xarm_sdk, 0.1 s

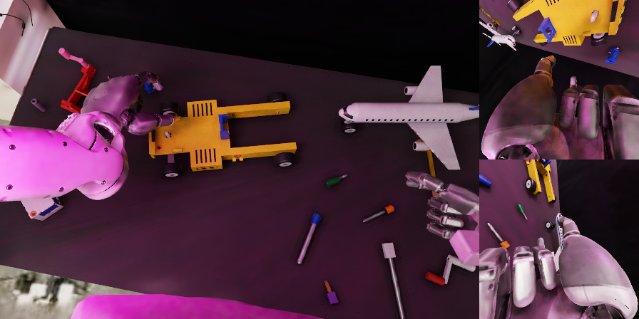R 428 -291 147, 34 87 -36, -6 40 92, 54, tips -54 -65 201, -52 -132 201, -26 -78 97, -6 -81 91, 13 -87 80. L 504 196 169, 33 -40 -86, 79 61 2, 55, tips -55 67 195, -57 134 196, -28 80 95, -9 83 91, 11 89 80. Camera 220 2 802, 30 5 -95, 16 -99 0
right.set_servo_cartesian([427.7, -290.8, 146.7, 111.2, 10.8, 163.0])
right.set_gripper_position(493)
right.move_thumb(-53.6, -64.9, 201.2)
right.move_index(-51.7, -131.7, 200.8)
right.move_middle(-26.1, -78.5, 96.9)
right.move_ring(-6.4, -81.1, 91.3)
right.move_little(12.7, -87.2, 79.9)
left.set_servo_cartesian([504.0, 195.8, 168.7, 178.8, 31.2, 126.8])
left.set_gripper_position(491)
left.move_thumb(-55.1, 66.9, 195.4)
left.move_index(-56.8, 133.9, 195.8)
left.move_middle(-27.8, 80.4, 94.7)
left.move_ring(-8.5, 82.8, 90.7)
left.move_little(10.7, 88.9, 80.4)

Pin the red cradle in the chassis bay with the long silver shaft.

right.set_servo_cartesian([405.5, -294.7, 126.0, 126.3, 10.1, 169.2])
right.set_gripper_position(454)
right.move_thumb(-53.2, -65.9, 201.1)
right.move_index(-50.9, -129.5, 200.6)
left.set_servo_cartesian([499.2, 255.4, 171.0, 178.8, 39.2, 136.8])
left.set_gripper_position(482)
left.move_ring(-8.5, 82.8, 90.6)
